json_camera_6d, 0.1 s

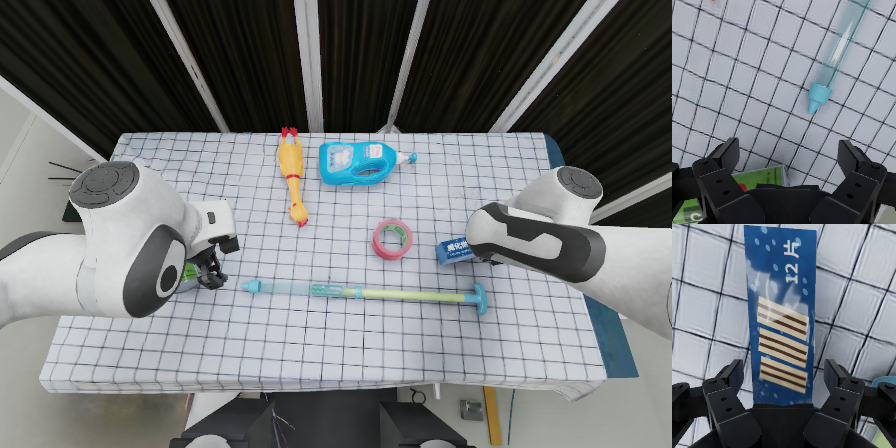R 383 53 747, -1 37 93, 22 91 -36, 71. L -255 76 607, -1 37 93, 32 88 -35, 85. Camera 753, 1 -36 -93
{"right": {"position": [0.383, 0.053, 0.747], "rotation": [0.975, -0.201, 0.093, 0.221, 0.907, -0.358], "gripper": 0.071}, "left": {"position": [-0.255, 0.076, 0.607], "rotation": [0.949, -0.288, 0.128, 0.315, 0.883, -0.348], "gripper": 0.085}}

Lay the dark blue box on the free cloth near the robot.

{"right": {"position": [0.383, 0.052, 0.746], "rotation": [0.975, -0.202, 0.091, 0.221, 0.908, -0.356], "gripper": 0.030}, "left": {"position": [-0.255, 0.076, 0.607], "rotation": [0.949, -0.289, 0.128, 0.316, 0.882, -0.349], "gripper": 0.085}}
